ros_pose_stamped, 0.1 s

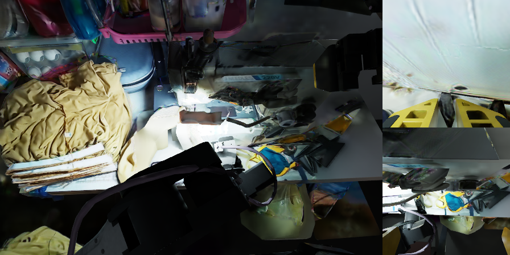R 272 -269 400, 48 1 -88, 3 -100 0, 94. L 314 -113 12, 84 11 -52, 12 -99 0, 14. Camera 57 2 639, 49 -6 -87, -7 -100 3
right_pose: {position: {x: 0.2723, y: -0.2693, z: 0.3998}, orientation: {x: -0.968, y: -0.014, z: -0.249, w: 0.002}}
right_gripper: {position: 0.0938}
left_pose: {position: {x: 0.3143, y: -0.1127, z: 0.0119}, orientation: {x: -0.871, y: -0.055, z: -0.486, w: 0.030}}
left_gripper: {position: 0.0140}

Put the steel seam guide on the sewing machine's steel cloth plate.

right_pose: {position: {x: 0.2723, y: -0.2693, z: 0.3999}, orientation: {x: -0.968, y: -0.014, z: -0.249, w: 0.002}}
right_gripper: {position: 0.0940}
left_pose: {position: {x: 0.3104, y: -0.1143, z: 0.0127}, orientation: {x: -0.871, y: -0.055, z: -0.487, w: 0.031}}
left_gripper: {position: 0.0110}
